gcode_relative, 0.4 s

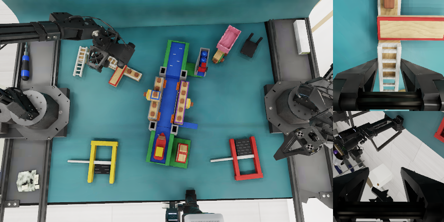R -167 -284 261, -43 68 -60, 6 -64 -77, 49. L 198 219 49, 0 0 -100, -89 46 0, 30. Camera -164 7 800, 21 0 -98, -2 -100 0

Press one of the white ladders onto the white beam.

T1 G91 G1 X0.0 Y0.0 Z0.0 A0.0 B0.0 C0.0 S48.8
T2 G91 G1 X0.4 Y0.7 Z-2.4 A-0.1 B0.2 C-0.1 S15.9
